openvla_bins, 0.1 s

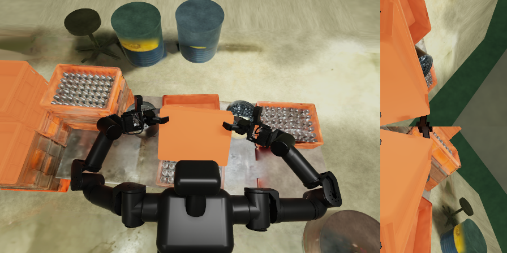R 194 -36 1042, -76 -39 52, 63 -30 71, 107. L -126 -68 1056, 87 -22 45, 50 42 -76, 107. Camera 1315, 0 -40 -92

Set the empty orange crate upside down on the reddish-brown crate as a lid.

127 136 128 122 128 129 255 127 136 128 123 129 127 255
